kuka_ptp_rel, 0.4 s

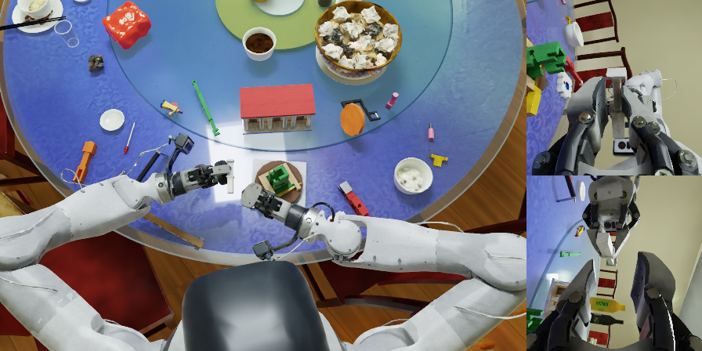R joints -153 39 133 -133 -99 20 16, 366 28 206, 44 90 -9, -6 12 99, 37. L joints 168 40 -130 -100 -86 -52 -24, 437 76 193, 27 -96 8, -16 4 99, 13. Camera 58 -22 1139, 36 1 -93, 1 -100 -1

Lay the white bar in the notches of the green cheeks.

R: GRIP(38.3)
L: PTP_REL {A1 2.55, A2 -0.31, A3 -1.75, A4 -2.36, A5 -5.83, A6 -0.75, A7 -0.30}
L: GRIP(0.0)
